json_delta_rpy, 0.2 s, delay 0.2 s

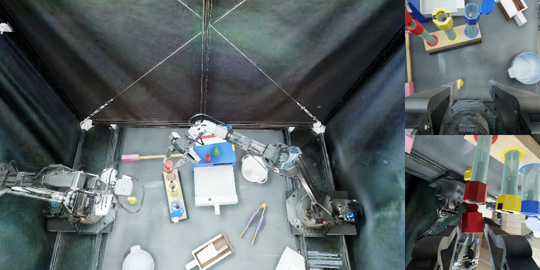R 146 135 209, -56 68 -47, -70 -69 -17, 29. L -6 281 268, -1 -40 -92, -100 0 2, 45. Camera -223 13 1228, 44 -1 -90, 1 -100 2

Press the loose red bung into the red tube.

{"right": {"position": {"x": 1.0, "y": 1.8, "z": -1.9}, "rotation": {"roll": -3.2, "pitch": 0.8, "yaw": -0.3}, "grip": 0.00}}
